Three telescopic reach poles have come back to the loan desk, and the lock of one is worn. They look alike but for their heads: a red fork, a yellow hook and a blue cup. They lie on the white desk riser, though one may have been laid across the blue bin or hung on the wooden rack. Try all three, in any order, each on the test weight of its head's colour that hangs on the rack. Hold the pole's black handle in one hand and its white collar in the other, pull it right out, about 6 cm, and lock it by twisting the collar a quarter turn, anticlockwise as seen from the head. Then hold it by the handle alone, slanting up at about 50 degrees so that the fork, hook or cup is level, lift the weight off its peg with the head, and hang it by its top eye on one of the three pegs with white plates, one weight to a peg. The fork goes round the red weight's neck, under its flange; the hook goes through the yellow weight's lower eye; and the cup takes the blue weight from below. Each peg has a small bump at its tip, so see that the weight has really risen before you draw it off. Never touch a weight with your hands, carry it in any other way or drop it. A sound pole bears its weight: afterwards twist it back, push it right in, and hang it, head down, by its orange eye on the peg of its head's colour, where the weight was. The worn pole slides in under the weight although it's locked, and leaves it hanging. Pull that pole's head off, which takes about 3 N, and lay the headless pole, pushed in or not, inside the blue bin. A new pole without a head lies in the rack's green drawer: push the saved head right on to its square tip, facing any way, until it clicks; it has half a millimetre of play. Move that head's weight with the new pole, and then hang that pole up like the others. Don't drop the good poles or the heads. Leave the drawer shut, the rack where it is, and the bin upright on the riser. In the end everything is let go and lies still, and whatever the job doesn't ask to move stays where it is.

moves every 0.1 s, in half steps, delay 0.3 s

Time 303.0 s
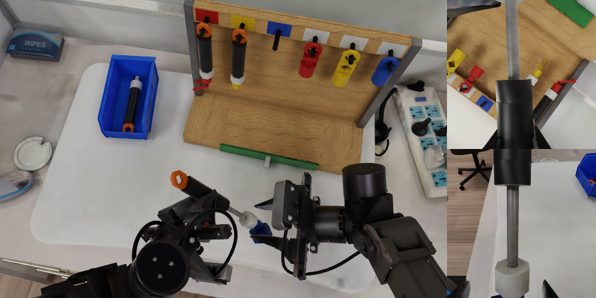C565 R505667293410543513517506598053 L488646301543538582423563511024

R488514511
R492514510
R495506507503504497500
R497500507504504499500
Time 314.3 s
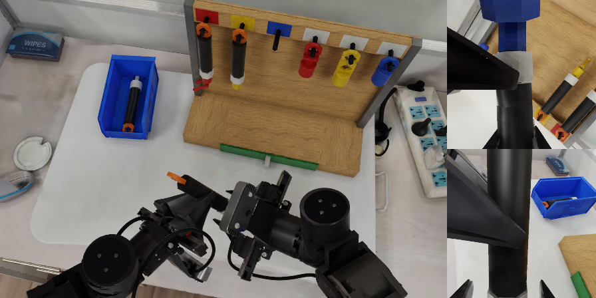C565 R493655296421542545542483589048 L488647301567517572436562545024

R553478517503514514500 L531502567509490533490
R541484520503512514500 L521504553505492525490
R540478526501512514500 L523502550505494525490
R546472535504514518500 L529500559506492527490
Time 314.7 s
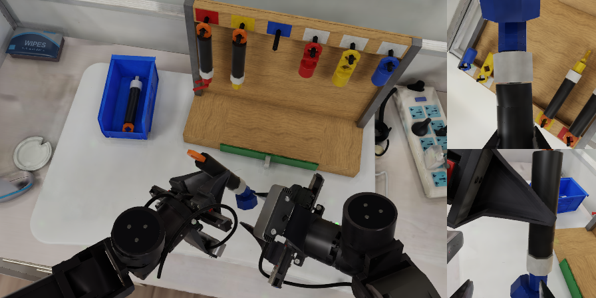C565 R502650294421540546543483589048 L493645309563521575428552545024

R541476530503512516500 L523502550505494523490
R541474530503510516500 L521504551503494526490
R546472533504512518500 L527500560504494530490
R541476530503512516500 L521502551503494526490
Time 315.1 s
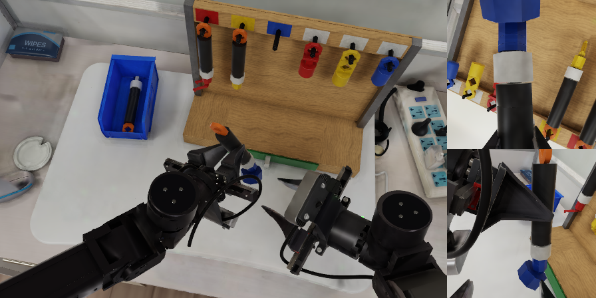C565 R512646300423530555554486583048 L500646322554529579418536543024

R542478532501510516500 L521504551501494526490
R549476537502510520500 L527502558502494530490
R542478534501510516500 L521504549501494526490
R542474532504510518500 L516508546500494529490
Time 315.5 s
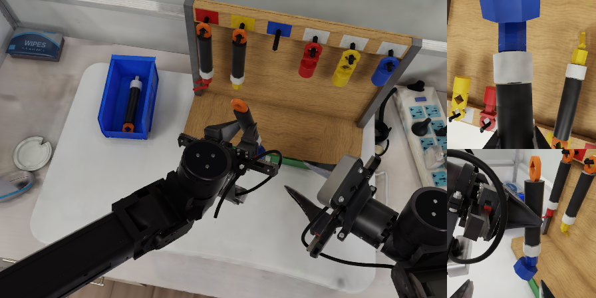C565 R520641306425521562562490578048 L505646332547535581412522542024

R542474532504510518500 L516504548500496529490
R543474532505512515500 L514504546501496526490
R525484519502506510500 L505508523500496518490
R520488516502504510500 L501506516500498508490
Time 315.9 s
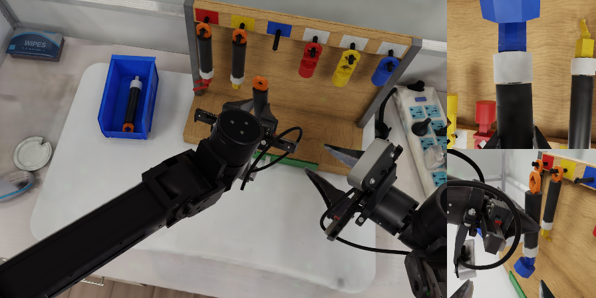C565 R528637312427512567567496574048 L511645342539541582408507540024

R523488520502504510500 L503504516
R525488521502506510500 L504502520
R520490516502506510500 L505504515498502502490
R517490513502504508500 L504502511
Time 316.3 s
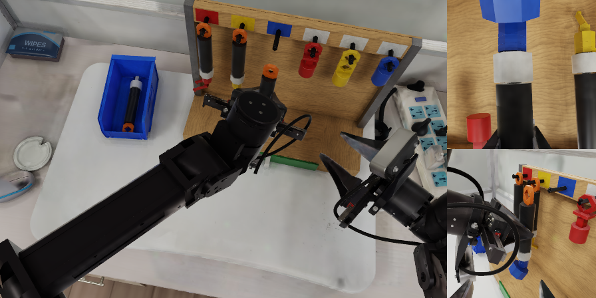C565 R534634316429506570571500571048 L513646347534544583408499538024

R517494513501504506500 L504502509
R513500512 L501502506
R510494508 L498500502
R512488508502504502500 L497496503
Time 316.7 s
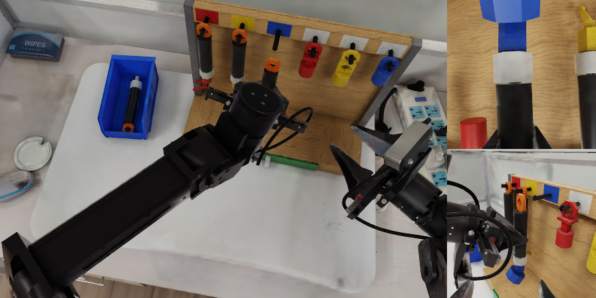C565 R537633318431501572572503569048 L514647350534544583408499539024

R512488508 L497496503500498500490
R509494506
R505498505
R505498505
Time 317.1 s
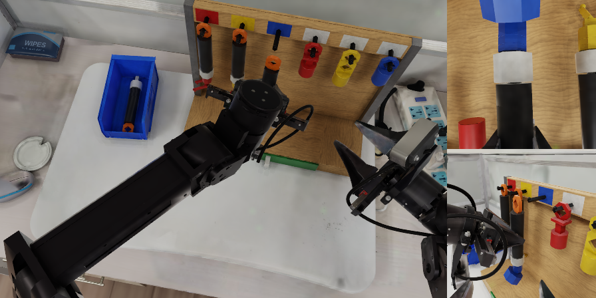C565 R538632319432500573573504568048 L514646351534545583408499539024

R505500505
R503500505
R503500503
hold
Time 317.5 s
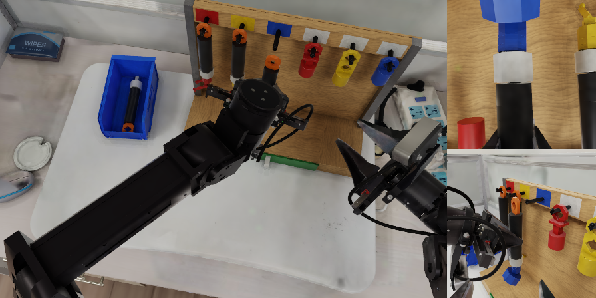C565 R539631319432500573573504568048 L514646351534545583408499539024

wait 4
L501498506
L502496512
L502498510
L500502510
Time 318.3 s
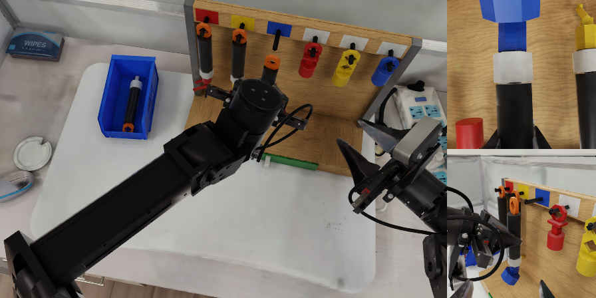C565 R539631320432500573573504568048 L513646351533545583408498538024

L503502514
L502502510
L501502506
hold
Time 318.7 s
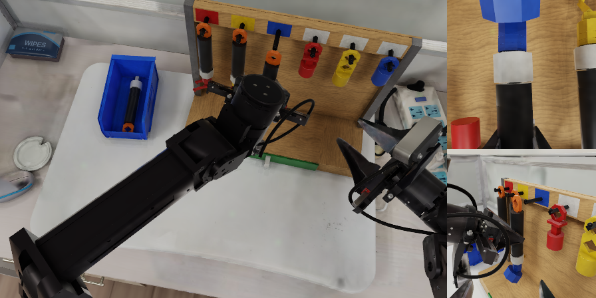C565 R539631320432500574574504568048 L514646353533544583407498538024

hold
hold
hold
hold
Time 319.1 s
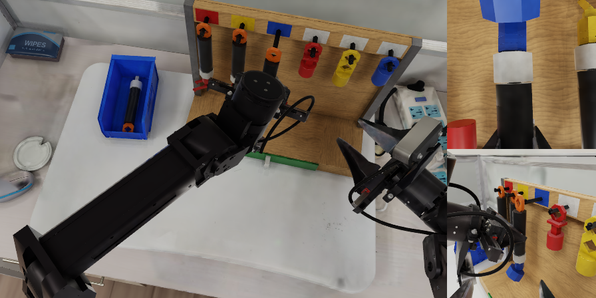C565 R539631320432500574574504568048 L514646355533545583407498537024

L500500502
L501500504
L502500508
L502500512
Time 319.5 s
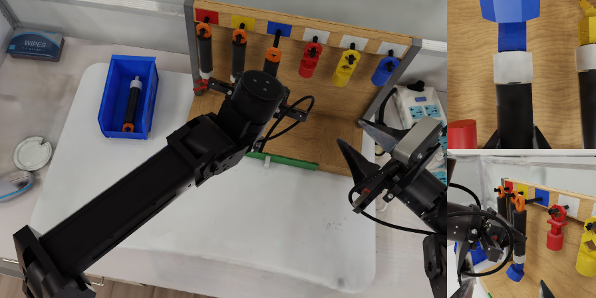C565 R539631320432500574574504568048 L514646355533545583407499538024

L503500514
L503502514
L502502510
L502500510
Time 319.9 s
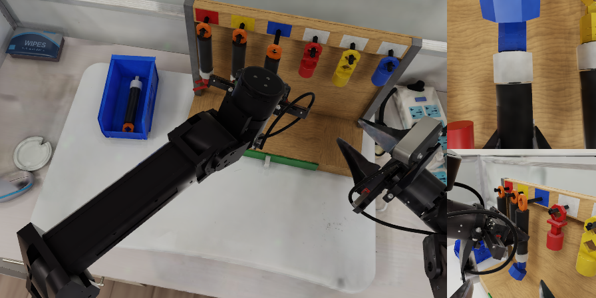C565 R539631320432500574574504568048 L514646356533545583407499538024

L503500514
L502500512
L502502510
L504502509
